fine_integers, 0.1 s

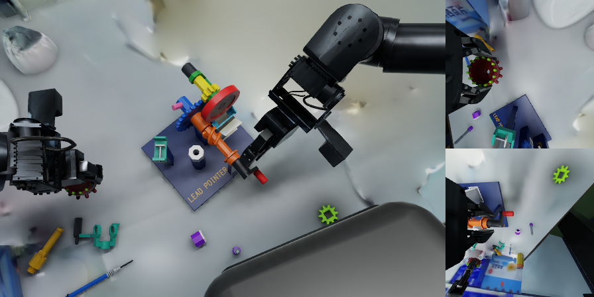R 304 -77 173, -22 60 -77, -27 72 64, 32. L 384 268 174, -1 1 -100, -23 -97 -1, 66. Camera 164 42 907, 23 -9 -97, -36 -93 0
30384,-7654,17343,5074,-28015,-10095,3151,38446,26771,17395,-31129,3600,249,6596

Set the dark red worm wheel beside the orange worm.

30394,-7652,17346,5079,-28031,-10104,3183,38347,22197,20621,-30979,5218,106,4013
